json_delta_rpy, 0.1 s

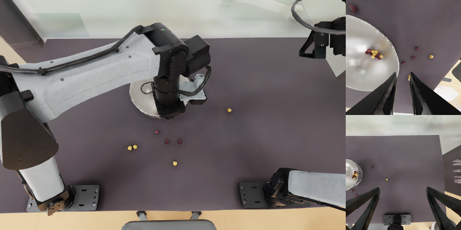R 279 -357 310, 47 0 -88, 0 -100 0, 98. L 220 1 137, 1 -2 -100, -97 -26 0, 29. Camera -33 -2 617, 45 -2 -89, -2 -100 1

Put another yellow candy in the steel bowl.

{"left": {"position": {"x": -10.0, "y": -2.1, "z": -8.8}, "rotation": {"roll": 0.4, "pitch": 0.3, "yaw": 0.1}, "grip": 0.31}}
